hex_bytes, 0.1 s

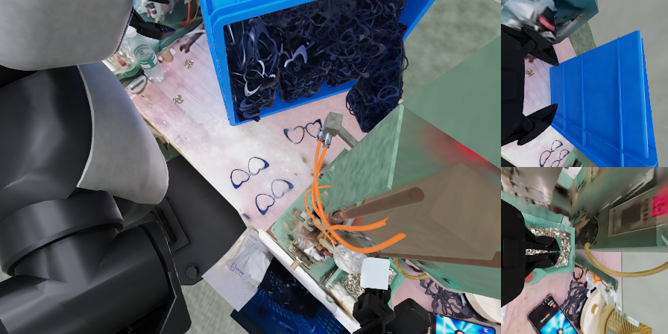R 347 776 -85, 45 71 54, 77 0 -64, 1. L -204 580 584, 80 56 23, 25 3 -97, 92. Camera 858, 0 96 27, 100 0 0

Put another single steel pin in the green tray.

7F080B7FA800800800FFF800800800800800800000
